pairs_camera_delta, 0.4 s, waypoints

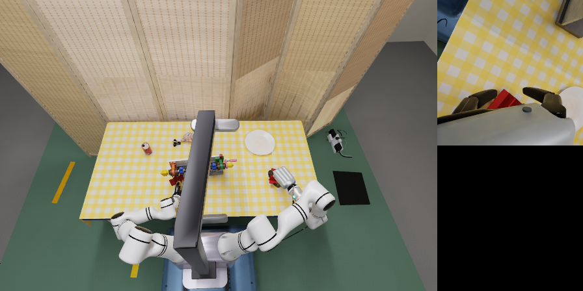R 290 188 1269, -34 35 88, -44 -88 18, 36, tips -8 71 133, -6 129 141, -14 89 85, -32 88 81, -51 93 79. L -229 225 1365, -12 -83 54, -4 55 83, 22, tips 12 73 133, 16 119 139, 20 86 84, 37 87 77, 56 94 73. Camera 1365, 1 -53 -85

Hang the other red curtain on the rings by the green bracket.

R: position x=+2 y=+0 z=+3 rotation rx=-1.0 ry=+0.5 rz=+2.3 grip=-3 thumb thumb_x=+0 thumb_y=+1 thumb_z=+0 index index_x=+0 index_y=+0 index_z=+0 middle middle_x=+0 middle_y=+0 middle_z=+0 | L: position x=+1 y=+10 z=-8 rotation rx=+0.1 ry=+0.2 rz=+0.3 grip=+8 middle middle_x=+0 middle_y=+0 middle_z=+0
